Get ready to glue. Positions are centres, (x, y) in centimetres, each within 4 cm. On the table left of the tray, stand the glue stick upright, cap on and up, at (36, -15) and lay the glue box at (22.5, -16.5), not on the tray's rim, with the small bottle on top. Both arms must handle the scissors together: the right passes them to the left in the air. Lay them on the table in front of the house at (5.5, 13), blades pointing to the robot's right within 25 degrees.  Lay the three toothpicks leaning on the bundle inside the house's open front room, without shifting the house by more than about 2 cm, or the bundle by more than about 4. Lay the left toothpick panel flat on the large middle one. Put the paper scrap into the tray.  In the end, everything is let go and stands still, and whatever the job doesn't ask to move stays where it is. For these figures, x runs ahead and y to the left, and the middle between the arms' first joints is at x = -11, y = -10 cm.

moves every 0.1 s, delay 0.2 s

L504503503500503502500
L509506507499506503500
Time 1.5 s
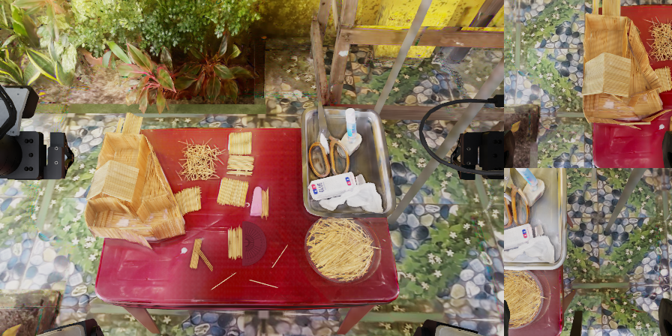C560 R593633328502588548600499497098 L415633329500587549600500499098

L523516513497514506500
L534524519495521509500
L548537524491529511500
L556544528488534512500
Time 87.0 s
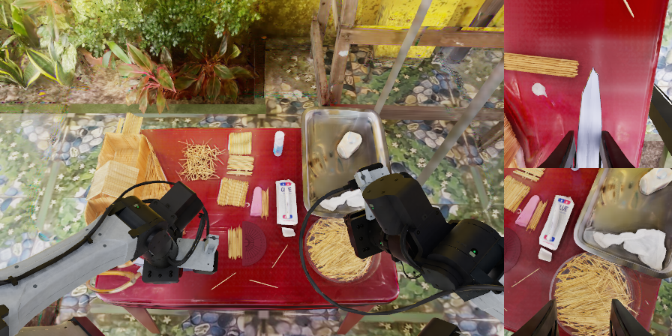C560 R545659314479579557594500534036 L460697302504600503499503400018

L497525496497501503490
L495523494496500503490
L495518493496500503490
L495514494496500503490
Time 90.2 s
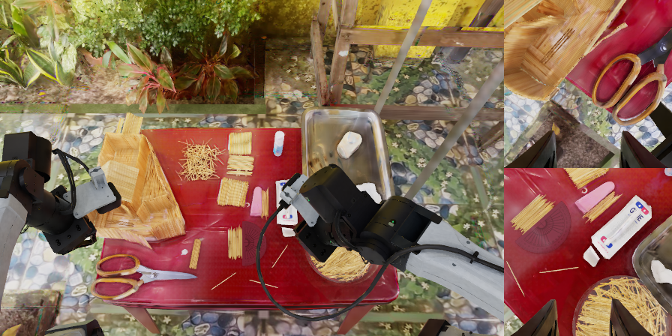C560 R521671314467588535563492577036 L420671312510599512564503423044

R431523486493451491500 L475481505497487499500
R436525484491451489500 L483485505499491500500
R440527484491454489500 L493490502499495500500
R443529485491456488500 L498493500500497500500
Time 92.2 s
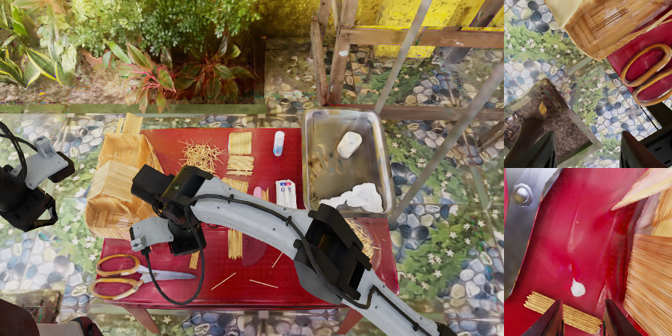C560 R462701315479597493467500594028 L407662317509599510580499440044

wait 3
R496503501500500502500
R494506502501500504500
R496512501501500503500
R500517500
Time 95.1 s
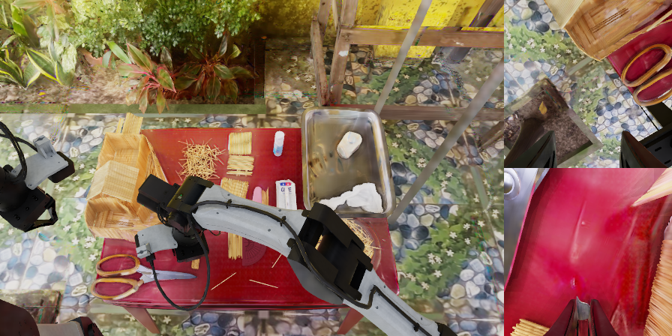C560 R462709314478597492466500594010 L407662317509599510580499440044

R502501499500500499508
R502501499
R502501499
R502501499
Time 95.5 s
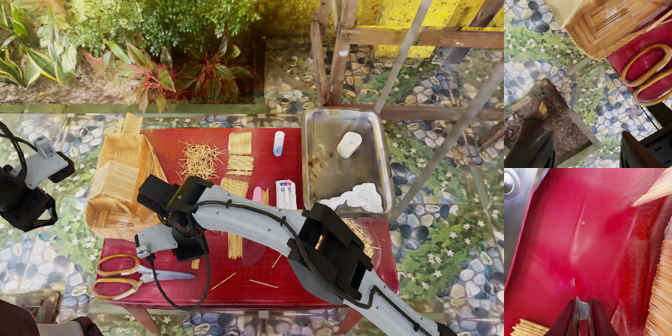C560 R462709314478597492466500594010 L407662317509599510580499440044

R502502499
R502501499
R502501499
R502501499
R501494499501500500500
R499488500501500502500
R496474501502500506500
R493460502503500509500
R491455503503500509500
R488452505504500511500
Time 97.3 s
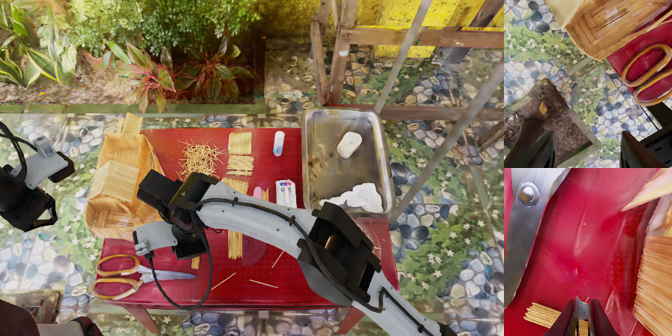C560 R462702314474596493466498594010 L407662317508599510580499440044

R497491501
hold
R503507500
R503507499
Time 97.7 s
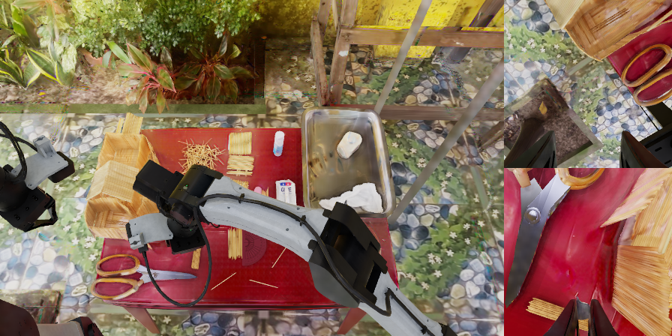C560 R460695315468595496467493594010 L407662317508599510580499440044

R502507499
R502507500
R502507500
R502507500
R502507500
R502507500
R502506500
R501506499
R501505499
R501505500
R501505500
R500503500
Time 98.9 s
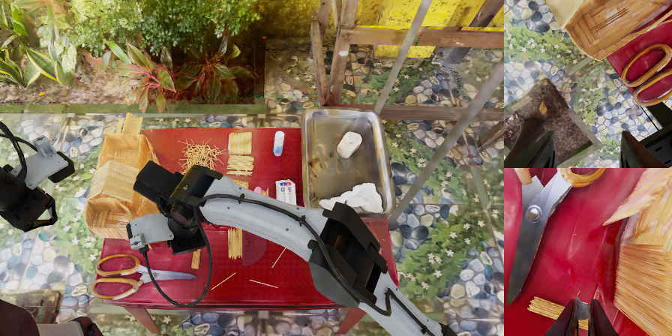C560 R460695314469595495467494594010 L407662317508599510580499440044

R500503500
R500502500
hold
hold
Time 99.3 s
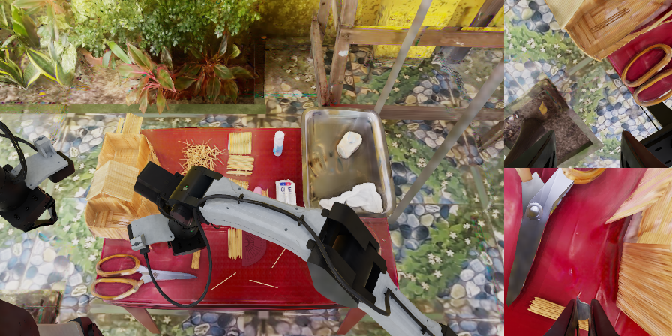C560 R460696314470595495466494594010 L407662317508599510580499440044

R501496504499506503500
R504492506498511504500
R519481509496520506500
R529461515496527510500
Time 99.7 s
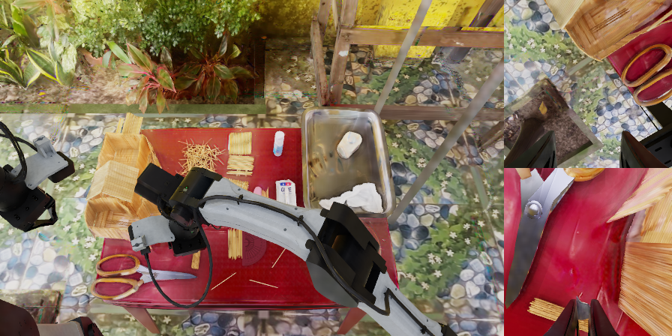C560 R462700314472596494468497595010 L407662317508599510580499440044

R545445526498532513500
R552439537501534515500
R559453544503532513500
R562469547504528510500
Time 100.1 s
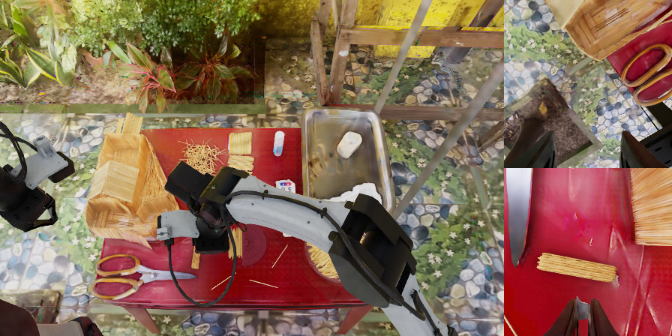C560 R476697316471595495491502600010 L407662317508599510580499440044

R563481547504526508500
R564484547504525507500
R564482547505526507500
R563479548506526507500
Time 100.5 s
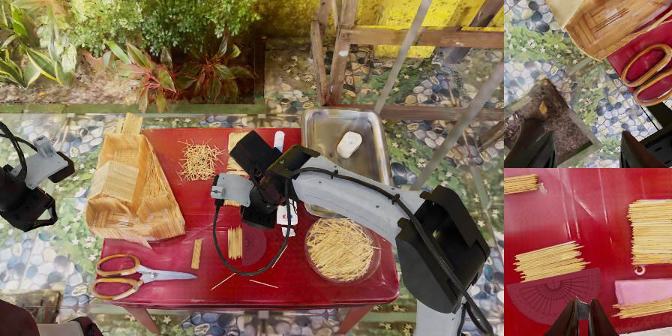C560 R503693331467594506525502597010 L407662317508599510580499440044

R563479548506526507500
R563480548506525506500
R560481547507524506500
R555481546508523506500
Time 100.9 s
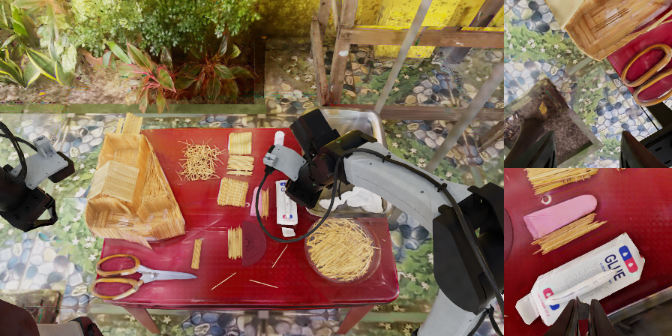C560 R524692343468593516549502587010 L407662317508599510580499440044

R540490538509517506500
R527498533510512506500
R512513521508507504500
R502523513506503503500
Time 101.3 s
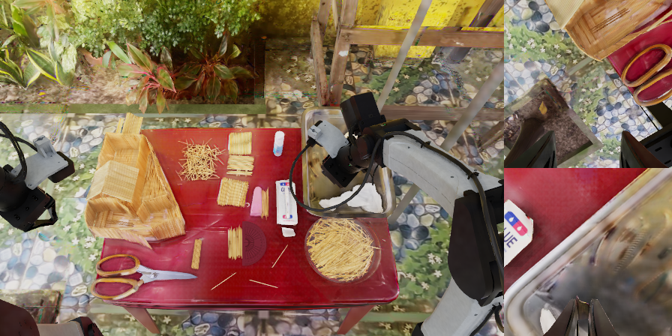C560 R543693356471592527568500573010 L407662317508599510580499440044

R498525506503502502500
R499522504501501502500
R498512504502501502500
R498507503501501502500
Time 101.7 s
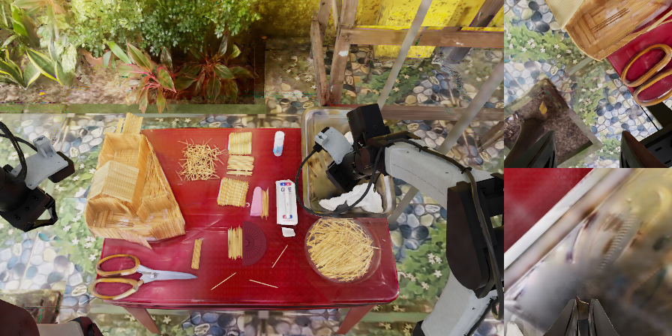C560 R546703356472592527570501571010 L407662317508599510580499440044

R498502502
R498499503
R498496504502501502500
R498496504502501502500
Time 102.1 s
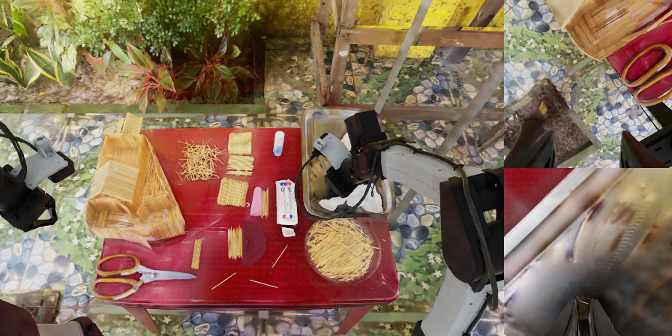C560 R546706356471592527570501571010 L407662317508599510580499440044

R498496503502501501520
R498496503502501501520
R499496502501501501512
R500497502
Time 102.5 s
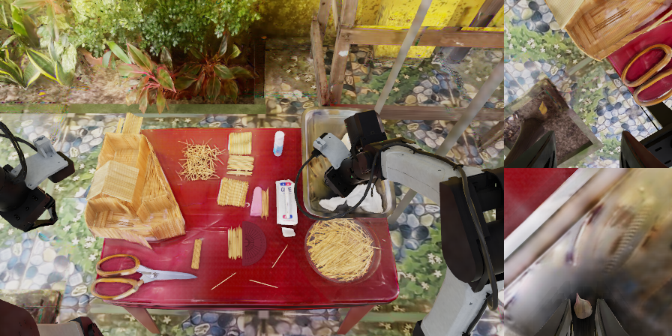C560 R546706357471592528570501571023 L407662317508599510580499440044

R500497501
R499497501
R499497501
R499497501
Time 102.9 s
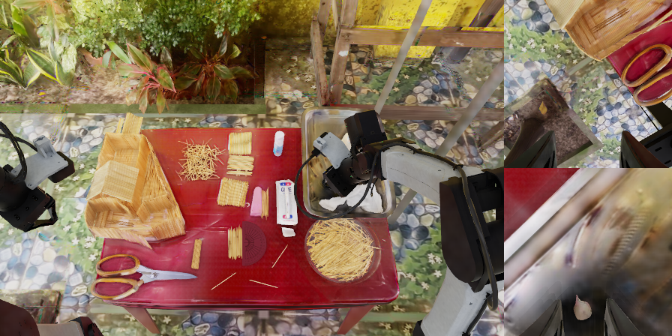C560 R546706357470591528571501571029 L407662317508599510580499440044

R500497501
R500497501
R500497501
R499497501
R500497501
R500497501
R500497501
R499497501
R500498501
R500497501
R500497501
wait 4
R499494502502500500500
R499487503504500501500
R499470505509500503500
R499457505512501504500
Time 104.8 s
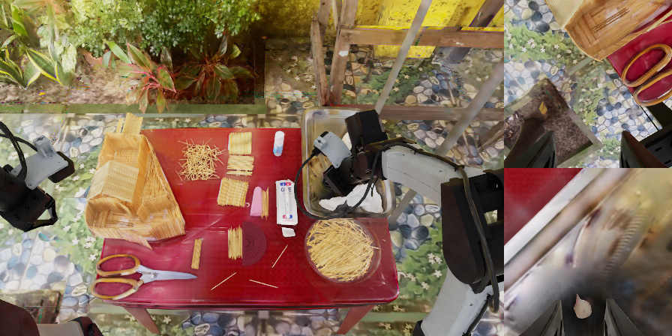C560 R546704357470591529571501571029 L407662317508599510580499440044

R509452493508503504500
R520455479501506502500
R539464462492511500500
R552470450485515499500
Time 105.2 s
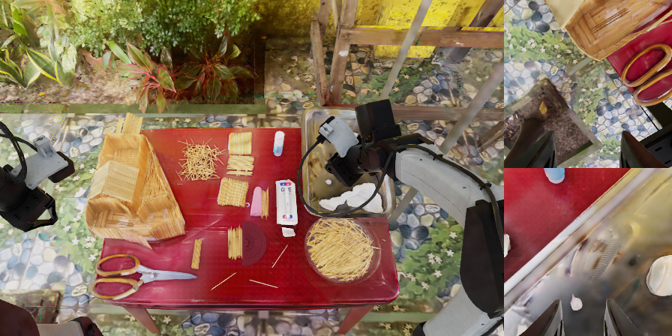C560 R546688359467585541571494570029 L407662317508599510580499440044

R556472449484516499500
R554472452485516499500
R543473464489513500500
R535475474493511500500
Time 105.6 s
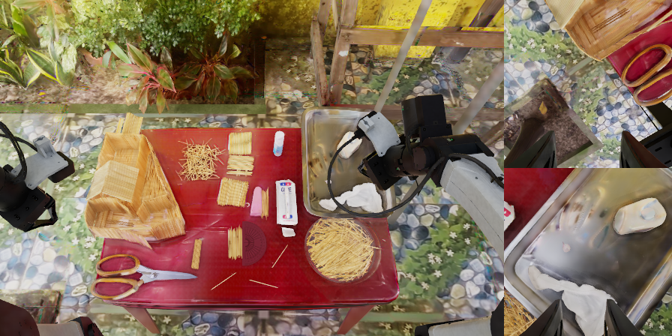C560 R561674348472587541581498558029 L407662317508599510580499440044

R524484484496507500500
R517490492498505500500
R508497497498502500500
R503500500
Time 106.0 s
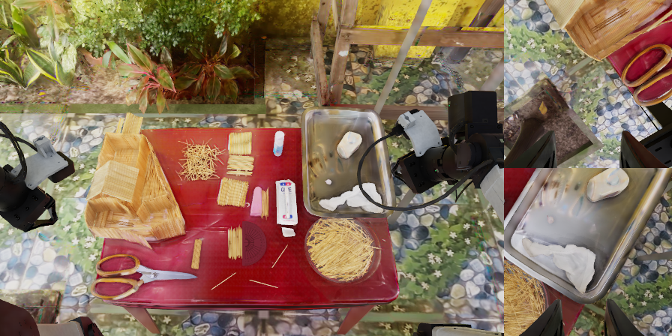C560 R573664341478588542588500548029 L407662317508599510580499440044

hold
R501502501
R501502502
R501502502
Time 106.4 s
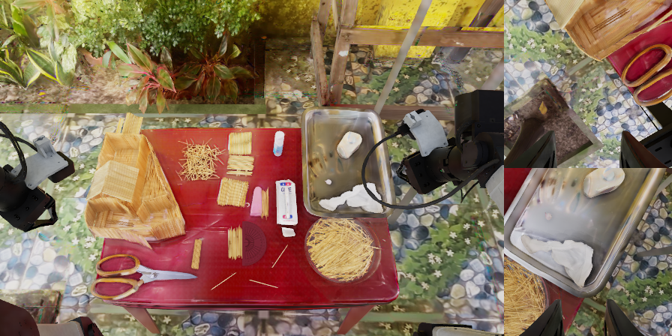C560 R574663340478588541589501546029 L407662317508599510580499440044

R501502502
R501503502
R501503502
R501503501
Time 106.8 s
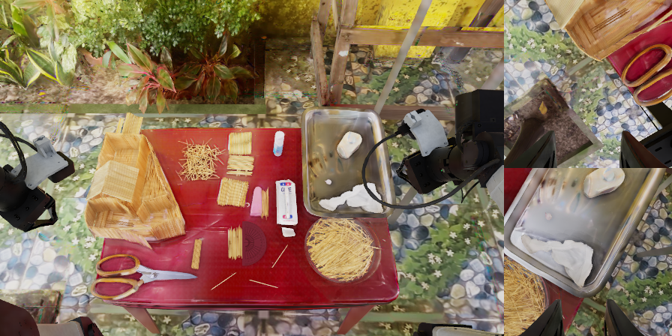C560 R574663340478588541588500547029 L407662317508599510580499440044

R500503501
hold
hold
hold
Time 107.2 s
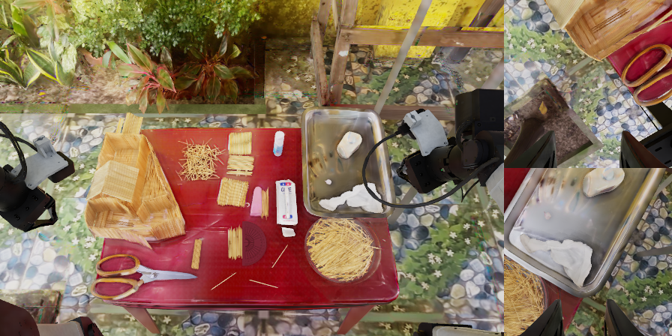C560 R574663340478589541588501547029 L407662317508599510580499440044

hold
hold
hold
hold
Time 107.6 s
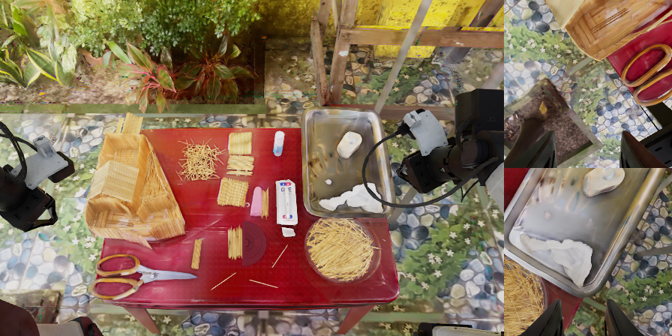C560 R574663340478589541588501547029 L407662317508599510580499440044

hold
hold
hold
hold
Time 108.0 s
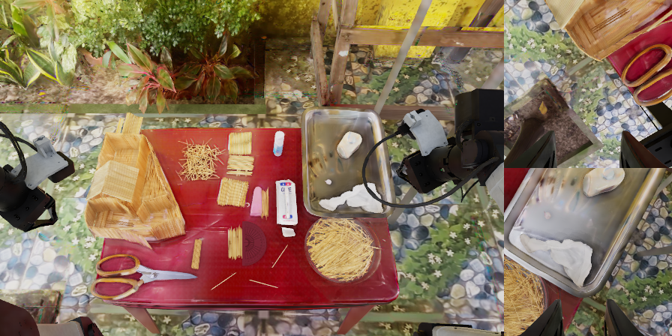C560 R574663340478589541588501547029 L407662317508599510580499440044

hold
hold
hold
hold
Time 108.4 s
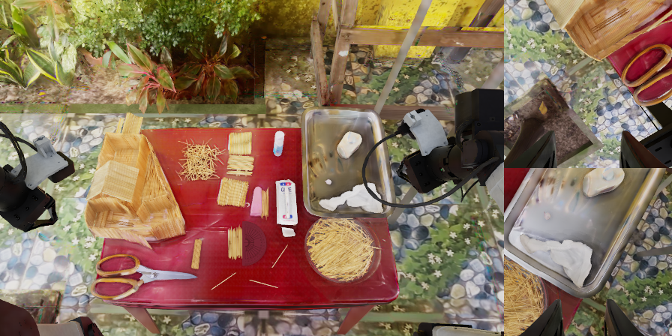C560 R574663340478589541588501547029 L407662317508599510580499440044

done
